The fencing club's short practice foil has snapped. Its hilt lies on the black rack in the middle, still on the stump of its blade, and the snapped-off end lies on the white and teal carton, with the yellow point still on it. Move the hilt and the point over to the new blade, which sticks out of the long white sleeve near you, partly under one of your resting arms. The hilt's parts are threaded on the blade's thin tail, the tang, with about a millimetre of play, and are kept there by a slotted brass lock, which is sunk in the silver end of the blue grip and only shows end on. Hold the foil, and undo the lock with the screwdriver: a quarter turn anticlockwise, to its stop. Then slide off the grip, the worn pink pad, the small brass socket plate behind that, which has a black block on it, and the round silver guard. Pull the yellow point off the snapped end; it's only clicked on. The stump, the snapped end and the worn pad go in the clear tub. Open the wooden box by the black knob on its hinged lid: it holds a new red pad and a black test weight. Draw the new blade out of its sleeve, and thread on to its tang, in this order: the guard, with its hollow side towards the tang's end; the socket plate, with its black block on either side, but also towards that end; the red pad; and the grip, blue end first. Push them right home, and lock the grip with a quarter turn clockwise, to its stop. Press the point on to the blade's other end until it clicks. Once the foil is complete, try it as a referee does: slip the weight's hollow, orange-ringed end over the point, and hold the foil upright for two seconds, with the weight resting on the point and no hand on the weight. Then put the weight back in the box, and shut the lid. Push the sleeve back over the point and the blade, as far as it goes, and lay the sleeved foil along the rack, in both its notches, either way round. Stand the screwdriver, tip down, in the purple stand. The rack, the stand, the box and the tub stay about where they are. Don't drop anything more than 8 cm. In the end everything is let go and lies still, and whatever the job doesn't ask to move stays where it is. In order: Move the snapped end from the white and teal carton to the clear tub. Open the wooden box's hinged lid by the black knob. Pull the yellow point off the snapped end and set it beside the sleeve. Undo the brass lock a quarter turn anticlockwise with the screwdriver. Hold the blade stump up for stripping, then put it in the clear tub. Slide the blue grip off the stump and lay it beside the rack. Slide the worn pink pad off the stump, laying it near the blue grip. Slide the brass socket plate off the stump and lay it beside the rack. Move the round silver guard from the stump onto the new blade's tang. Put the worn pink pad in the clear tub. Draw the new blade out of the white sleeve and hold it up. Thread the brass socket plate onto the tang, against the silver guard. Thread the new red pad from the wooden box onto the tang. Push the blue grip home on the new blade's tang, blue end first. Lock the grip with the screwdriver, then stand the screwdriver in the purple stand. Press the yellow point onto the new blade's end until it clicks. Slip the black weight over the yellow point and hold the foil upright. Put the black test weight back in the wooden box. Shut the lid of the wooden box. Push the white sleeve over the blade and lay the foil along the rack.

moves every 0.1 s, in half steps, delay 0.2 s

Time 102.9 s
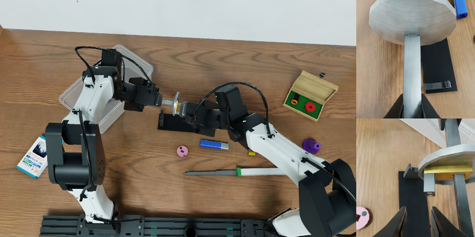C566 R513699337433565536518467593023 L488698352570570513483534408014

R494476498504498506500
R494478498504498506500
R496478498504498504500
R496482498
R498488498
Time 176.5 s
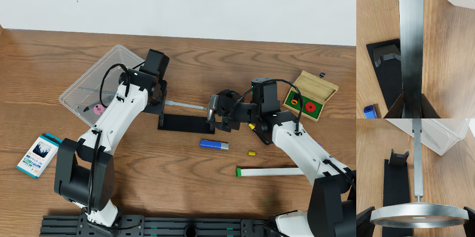C566 R531694341427556539520464591076 L490696351509594532518467593014

R486506503
R488506501 L504502500
R488506501 L504502500
R488506501
R488506501
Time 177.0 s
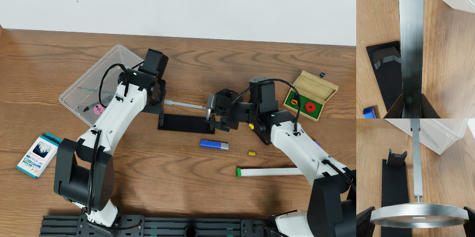C566 R530694342428557540521463591076 L489696351508594533517466593014

R490504498 L504502498
R492502496 L508502498
R494500496 L508502498
R494500496 L508502498
R494500496 L508500498
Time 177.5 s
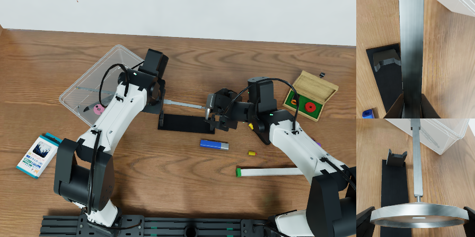C566 R529695342428557539521464591076 L488696352506594533517466592014

R496500496 L508502498
R496500496 L508502498
R496500496 L508502498
R496498496 L508500498
R496498496 L508500498
R496498496 L508500498
R496498496 L508500498
R496498496 L508500498
R514496493 L508500498
R530492491502500502490 L508500498
R546492490 L508500498
R554494489 L504500500
R556496493504504496490
R554502493504504492490 L490500504
R552506495503506490490 L482500507502496508490
R550504502507508490490 L471500513505492512490
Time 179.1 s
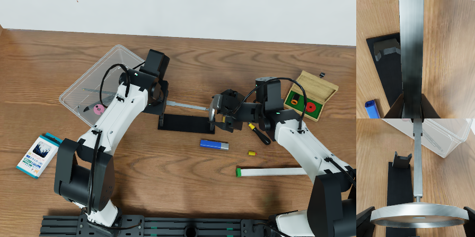C566 R532694340423554534518468593076 L493696350514594531519467592014

R546506506507512488490 L467500514505490512490
R544506506505512488490 L471500511505492512490
R542506506503514488490 L475500511504492510490
R542506506503514488490 L476500509502492508490
R534504508503514488490 L482500507502494506490
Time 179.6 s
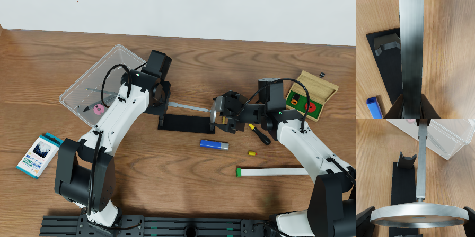C566 R533694339422553532516467593076 L493696350514594531520467592014

R522506509505512488490 L494500504
R508512508501508488490
R504516508500508490490
R504514508500508490490 L504500500
R502514510497510488490 L504500500
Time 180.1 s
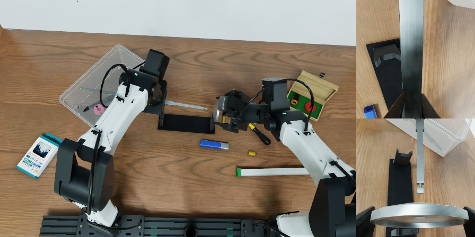C566 R535692339424554535518465592076 L490696351509594532518466592014

R506514510498510490490 L504500500
R508514510498510490490 L504500500
R510512509498510492490
R508510510498510492490
R508510508498508494490
